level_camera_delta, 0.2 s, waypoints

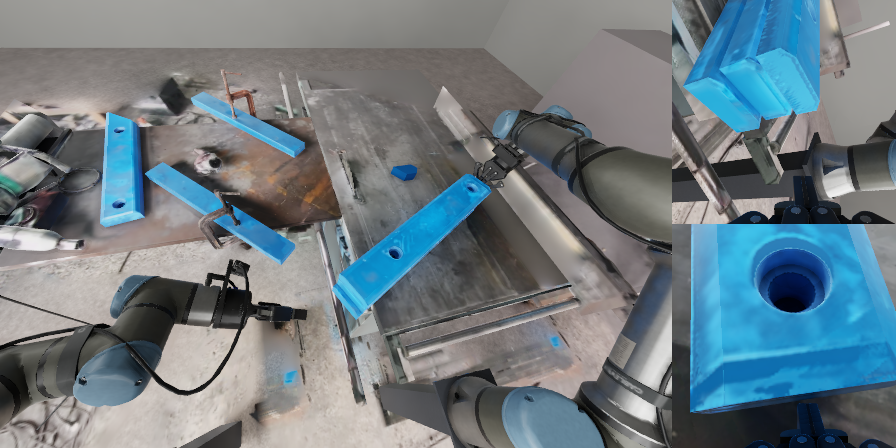R 573 626 593, -45 86 -23, -54 -6 84, 1. L -25 556 117, 93 36 2, 35 -90 -27, 0. Camera 705, 8 84 54, 100 -9 0

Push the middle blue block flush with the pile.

R496499498500500500499 L500500500500500500500
